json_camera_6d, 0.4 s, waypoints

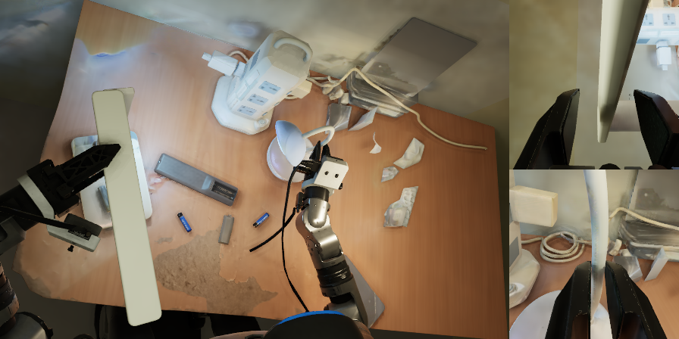R 140 -48 880, 16 -89 43, 96 24 14, 9. L -183 -18 535, 71 -53 45, -39 23 89, 41. Camera 867, 37 -23 -90
{"right": {"position": [0.140, -0.048, 0.880], "rotation": [0.230, -0.393, -0.890, 0.960, 0.244, 0.140], "gripper": 0.009}, "left": {"position": [-0.183, -0.018, 0.535], "rotation": [0.581, 0.813, 0.044, -0.389, 0.230, 0.892], "gripper": 0.041}}

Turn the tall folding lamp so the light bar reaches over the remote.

{"right": {"position": [0.138, -0.045, 0.884], "rotation": [0.235, -0.400, -0.886, 0.959, 0.243, 0.145], "gripper": 0.000}, "left": {"position": [-0.181, -0.019, 0.534], "rotation": [0.574, 0.818, 0.039, -0.383, 0.226, 0.896], "gripper": 0.000}}
